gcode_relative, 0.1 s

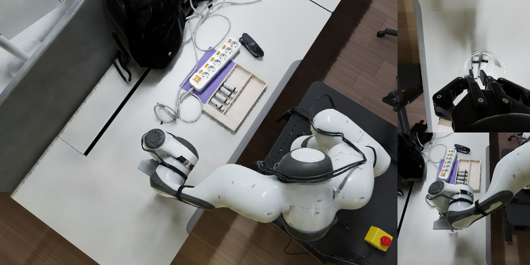R 456 362 102, -14 10 -98, 99 2 -14, 23. Camera 329 346 1231, 9 -14 -99, -83 -56 0

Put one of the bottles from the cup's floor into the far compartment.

G91 G1 X0.3 Y0.0 Z-9.9 A-0.4 B0.6 C0.0 S22.5
